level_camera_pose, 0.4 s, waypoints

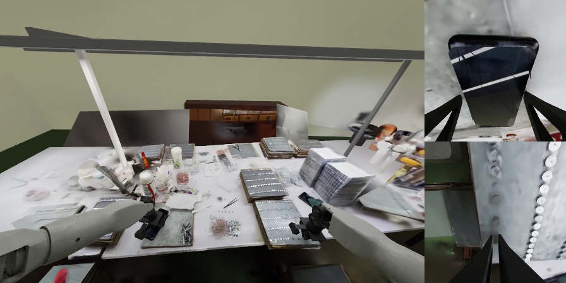R 493 761 337, -1 100 1, -1 -1 100, 8. L -304 809 424, 3 99 13, -96 -1 29, 90. Base. Camera 828, 1 52 86, 100 -2 0
R623690334499600501499499600008 L424702356503599513404499529090 B500500500

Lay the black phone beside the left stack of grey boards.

R623690334500600501499499600028 L424702356503599513404499529068
